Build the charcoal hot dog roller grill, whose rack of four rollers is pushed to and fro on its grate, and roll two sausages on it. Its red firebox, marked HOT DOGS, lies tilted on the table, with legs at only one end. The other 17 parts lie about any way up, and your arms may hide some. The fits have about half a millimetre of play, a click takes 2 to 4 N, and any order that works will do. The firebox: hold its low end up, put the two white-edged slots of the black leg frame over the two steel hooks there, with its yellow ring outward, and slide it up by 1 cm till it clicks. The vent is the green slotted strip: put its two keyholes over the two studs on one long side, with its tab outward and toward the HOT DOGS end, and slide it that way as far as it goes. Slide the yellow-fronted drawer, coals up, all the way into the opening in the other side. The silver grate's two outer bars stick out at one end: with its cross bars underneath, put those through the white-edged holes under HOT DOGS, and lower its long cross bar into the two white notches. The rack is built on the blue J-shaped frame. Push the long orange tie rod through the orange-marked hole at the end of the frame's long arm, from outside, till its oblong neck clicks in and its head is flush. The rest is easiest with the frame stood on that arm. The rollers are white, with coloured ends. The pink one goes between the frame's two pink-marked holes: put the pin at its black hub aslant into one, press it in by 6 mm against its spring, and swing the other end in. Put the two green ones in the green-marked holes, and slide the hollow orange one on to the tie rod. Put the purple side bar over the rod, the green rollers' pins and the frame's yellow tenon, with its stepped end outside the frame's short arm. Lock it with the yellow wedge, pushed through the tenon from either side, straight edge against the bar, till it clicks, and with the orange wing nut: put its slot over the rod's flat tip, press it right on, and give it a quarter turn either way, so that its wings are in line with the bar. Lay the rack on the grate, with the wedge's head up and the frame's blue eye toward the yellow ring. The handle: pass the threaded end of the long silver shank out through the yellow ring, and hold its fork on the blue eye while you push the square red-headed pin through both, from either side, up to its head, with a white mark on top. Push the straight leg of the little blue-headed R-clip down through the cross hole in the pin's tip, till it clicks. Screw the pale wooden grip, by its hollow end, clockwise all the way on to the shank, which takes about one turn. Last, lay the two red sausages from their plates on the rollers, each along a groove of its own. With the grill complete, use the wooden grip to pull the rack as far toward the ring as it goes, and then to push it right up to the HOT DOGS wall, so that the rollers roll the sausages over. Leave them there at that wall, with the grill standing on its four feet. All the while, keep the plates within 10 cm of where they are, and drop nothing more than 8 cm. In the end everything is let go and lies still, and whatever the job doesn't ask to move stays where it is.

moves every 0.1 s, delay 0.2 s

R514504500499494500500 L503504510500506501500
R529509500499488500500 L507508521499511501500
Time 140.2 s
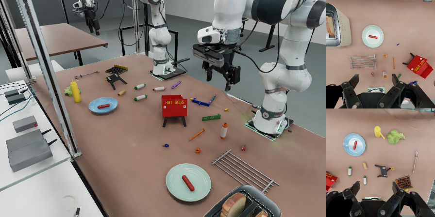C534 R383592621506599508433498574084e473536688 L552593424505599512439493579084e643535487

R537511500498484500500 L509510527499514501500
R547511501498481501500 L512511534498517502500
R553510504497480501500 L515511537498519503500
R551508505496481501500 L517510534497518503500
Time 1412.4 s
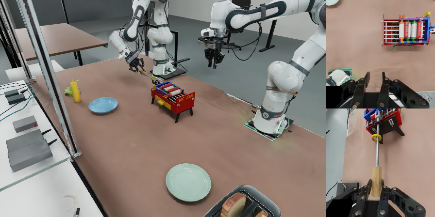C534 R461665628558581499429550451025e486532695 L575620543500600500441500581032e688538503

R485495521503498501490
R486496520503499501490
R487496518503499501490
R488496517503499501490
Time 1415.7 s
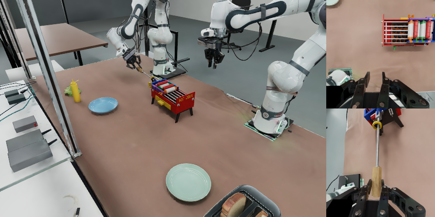C534 R454663637556583502428550452025e487532699 L575620543500600500441500581032e688538503

R517508477498500497490
R519508473498501497490
R519509471498501497490
R519510470499502497490
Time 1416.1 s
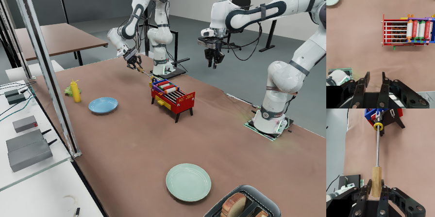C534 R456663636556583502429550450025e487532699 L575620543500600500441500581032e688538503

R518510471499502497490
R518510471500502497490
R518510470500502498490
R518509470500502498490
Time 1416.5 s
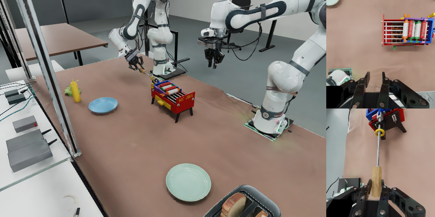C534 R460663632557582501430550449025e487532698 L575620543500600500441500581032e688538503

R518509469500502498490
R517509470500502497490
R517509470500502497490
R517509469500502497490
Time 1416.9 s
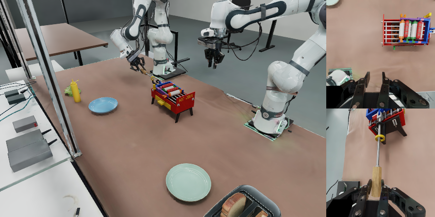C534 R463664627557582501430549449025e488532697 L575620543500600500441500581032e688538503

R517508468500502497490
R517508468500502497490
R517508468501502497490
R516508470501502497490
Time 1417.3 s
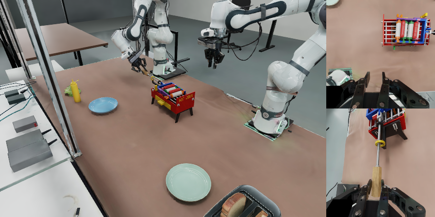C534 R466664624557582500430549448025e487532696 L575620543500600500441500581032e688538503

R514508472501502498490
R514508474500502498490
R513508475500503497490
R514508475500503497490
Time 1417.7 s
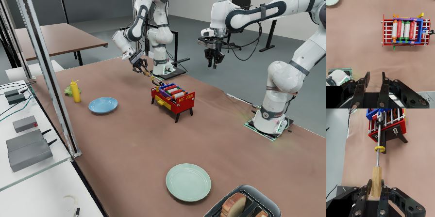C534 R469664620557582501430549448025e487532694 L575620543500600500441500581032e688538503

R513508476500503497490
R513508476500503497490
R511508477501502497490
R510507479501502497490
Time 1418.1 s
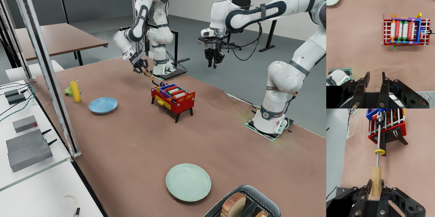C534 R470664618557582500430549448025e487532693 L575620543500600500441500581032e688538503

R509507480501502498490
R509507482501503497490
R509507483501503497490
R509508483501503497490
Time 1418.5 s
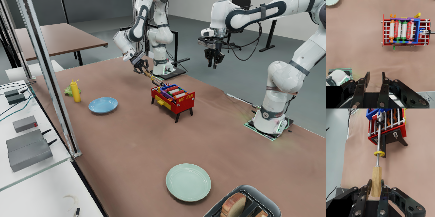C534 R471664617557582501430549448025e487533693 L575620543500600500441500581032e688538503

R509508483501503497490
R509508483501503497490
R509508483501503497490
R509508483501503497490
R507507484501502498490
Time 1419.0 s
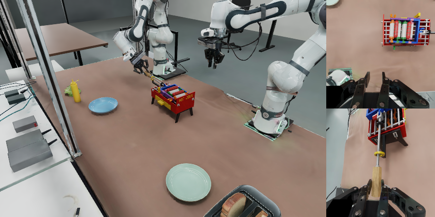C534 R471664617557582500430549448025e487533692 L575620543500600500441500581032e688538503

R503506488
R500504494
R498503498
R498502500
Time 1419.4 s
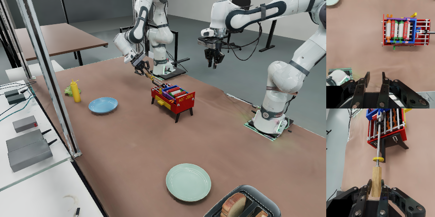C534 R474665613559581500431551449025e485533690 L575620543500600500441500581032e688538503

R498502500
R498502500
R498502500
R498502500
R498502500
R498502500
R498502500
R498501500
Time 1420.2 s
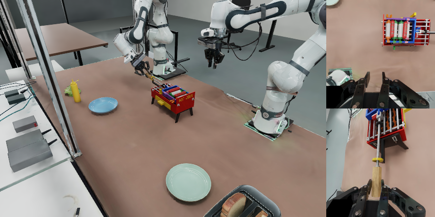C534 R473666612559580500431551449025e485533689 L575620543500600500441500581032e688538503

hold
hold
hold
hold
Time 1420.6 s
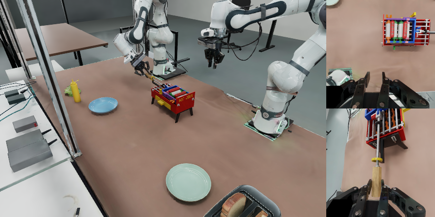C534 R473666612559581500430551450025e484533689 L575620543500600500441500581032e688538503

R500500500
R501500498
R501500497
R502500496
R503500495
R504500494
R505499493
R505499493
R505499493
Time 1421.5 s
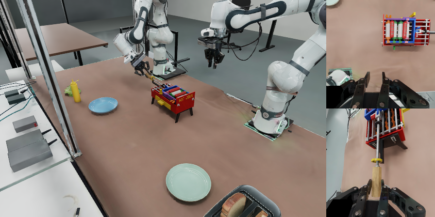C534 R474666612559581500430551450025e485533689 L575620543500600500441500581032e688538503

R505499493
R504499493
R504499494
R503499495
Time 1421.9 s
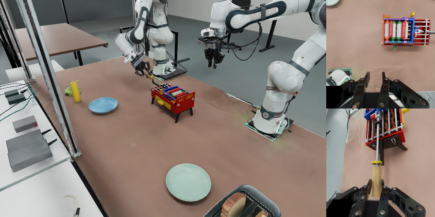C534 R475666610559581500430551450025e485533689 L575620543500600500441500581032e688538503

R503499496
R502499496
R502499497
R502499497
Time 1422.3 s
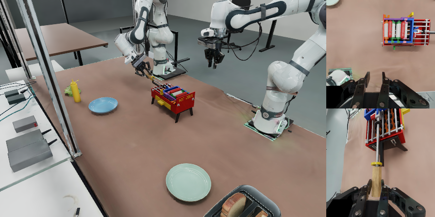C534 R475666610559581500430551450025e485534688 L575620543500600500441500581032e688538503

R502499497
R502499497
R502499497
R502499497
R502499497
R502499498
R502499498
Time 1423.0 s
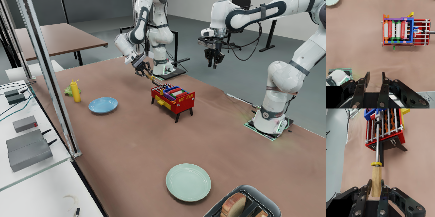C534 R475666610559581500430551450025e484534688 L575620543500600500441500581032e688538503

R503498498
R503498498
R502499499500500500526
R501499499500500500526
R501499499500500500526
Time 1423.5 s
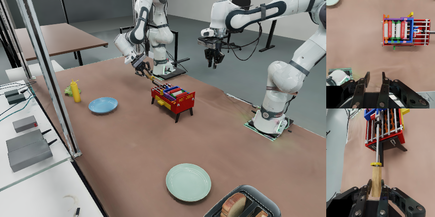C534 R475666609559581500430551450025e484534688 L575620543500600500441500581032e688538503

R501499500500500500517
R499500502500500500506
R498500504
R498500504
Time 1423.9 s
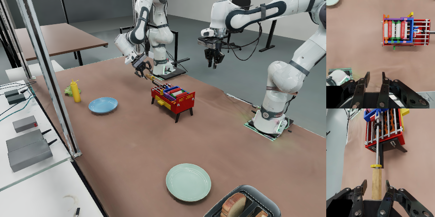C534 R476666608559581500430551451050e484534687 L575620543500600500441500581032e688538503

R498500504
R498500504
R498500504
R498500504
R498500504
R498500504
R498500504
R498500504
R498500504
R499500504
R500499504
R500499503
R500499502
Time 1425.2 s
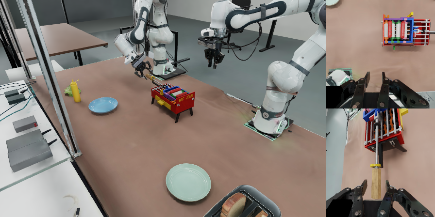C534 R475666609559581500429551451050e484534687 L575620543500600500441500581032e688538503

R500498502
R500498502
R500498502
R500498502
R500498502
R500498502
R500498502
R497495502
R495492502
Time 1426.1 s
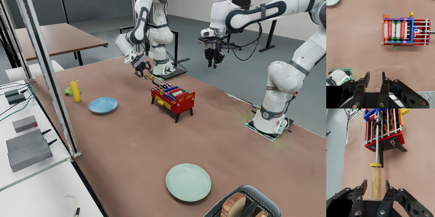C534 R475666609559581500430551451050e484534687 L575620543500600500441500581032e688538503

R491486502
R488480502
R483472501
R479466500
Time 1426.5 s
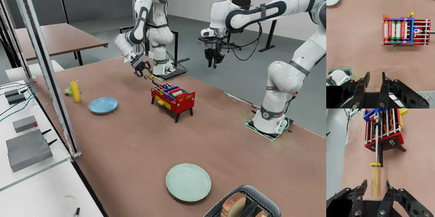C534 R474665609559581499429551451050e484534688 L575620543500600500441500581032e688538503

R477464500
R477465500
R481471500
R485477500
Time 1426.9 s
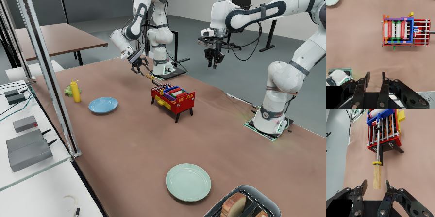C534 R469657609559580498430551450050e485533691 L575620543500600500441500581032e688538503

R491485500503500501500
R495491500503500501500
R497494501503500501500
R498495501504500501500
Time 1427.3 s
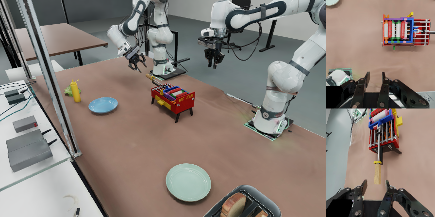C534 R465652609559580498430550449050e486533693 L575620543500600500441500581032e688538503

R498495501504500501500
R498495501503500501500
R498495500503500501500
R498495500503501501500
R498495500503501501500
R498495500503501501500
R498495500503501501500
R498495500503501501500
R498495500503500501500
R499496500
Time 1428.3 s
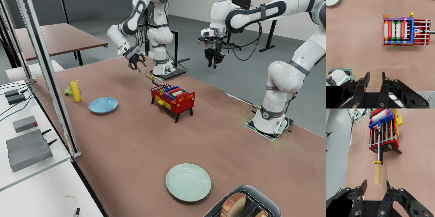C534 R465652609559581498430550449050e486533693 L575620543500600500441500581032e688538503

R500498499
hold
hold
hold
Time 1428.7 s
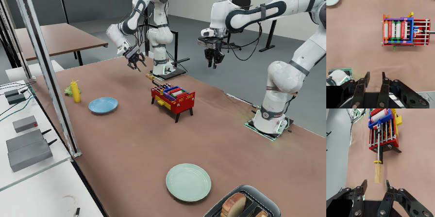C534 R464650609559581499430551450050e486533693 L575620543500600500441500581032e688538503

hold
hold
hold
hold
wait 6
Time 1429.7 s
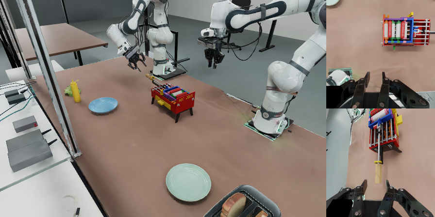C534 R464650609559581500430551450050e486533693 L575620543500600500441500581032e688538503

done
